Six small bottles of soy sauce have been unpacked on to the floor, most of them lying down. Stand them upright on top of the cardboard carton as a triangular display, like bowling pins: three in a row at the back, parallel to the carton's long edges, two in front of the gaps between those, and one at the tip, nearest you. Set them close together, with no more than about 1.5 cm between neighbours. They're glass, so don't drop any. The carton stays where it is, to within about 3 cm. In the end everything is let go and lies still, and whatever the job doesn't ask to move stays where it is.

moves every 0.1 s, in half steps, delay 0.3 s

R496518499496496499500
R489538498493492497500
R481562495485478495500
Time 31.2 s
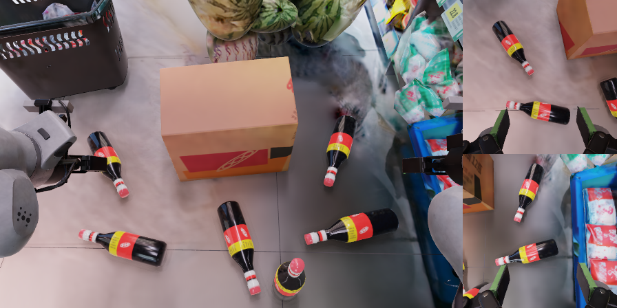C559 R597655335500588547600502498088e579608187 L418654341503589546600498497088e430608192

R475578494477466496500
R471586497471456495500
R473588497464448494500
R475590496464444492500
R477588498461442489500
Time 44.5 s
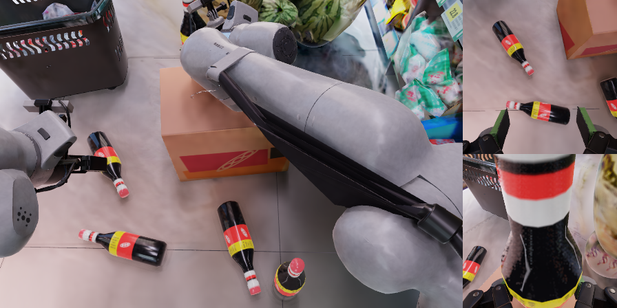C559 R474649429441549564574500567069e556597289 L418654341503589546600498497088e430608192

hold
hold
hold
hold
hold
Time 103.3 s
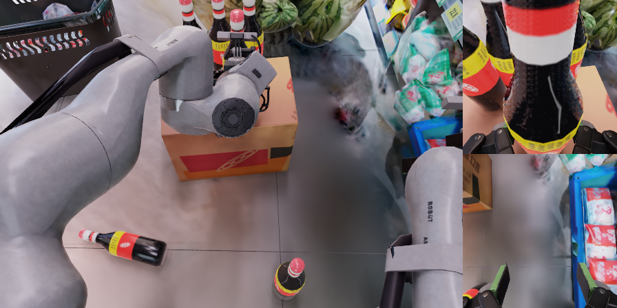C559 R598655336501589547600500498088e543609198 L502653410502552586600501497067e437583269

L499498506
L498508502
L500510498
L500506498
hold
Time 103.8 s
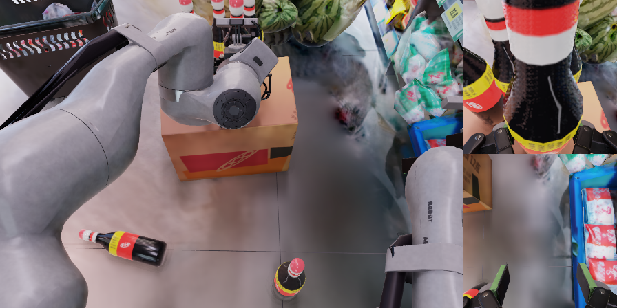C559 R598655336501589547600500498088e543609198 L502647413502548588600500498067e437583269

L499496496
L499496496
L499496496
L499496496
L499496496
L501506506
L502516514
L502516514
L501524518
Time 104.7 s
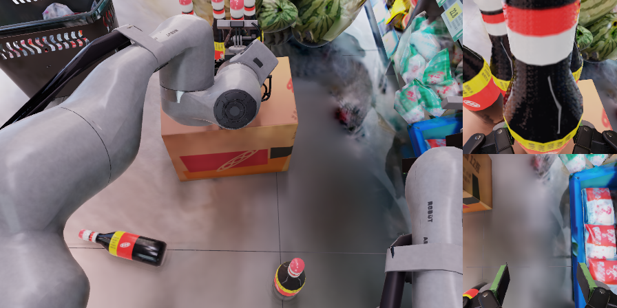C559 R598655336501589547600500498088e543609198 L503649413502549587600500498067e437584270

L502528522
L502528522
L504528522
L504526522
L504524520
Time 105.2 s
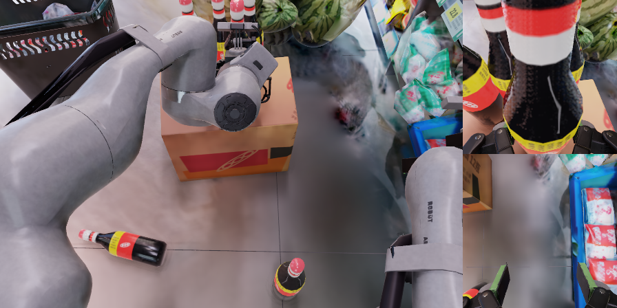C559 R598655336501589547600500498088e543609198 L503651414502548588600500498067e438584272

L503522518
L503524516
L502520514
L502516512
L502510510
